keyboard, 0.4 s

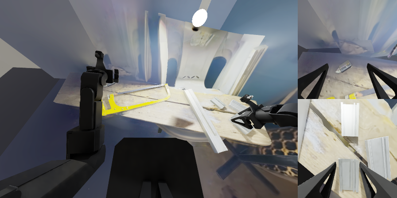R 454 455 147, -16 95 25, 84 -1 54, 60. L -240 359 382, -9 55 83, 99 16 0, 99. Base. Camera 484, -1 87 50, 100 2 0

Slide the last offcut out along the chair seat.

R> a1 f7 s5 k1 z4 L> x1
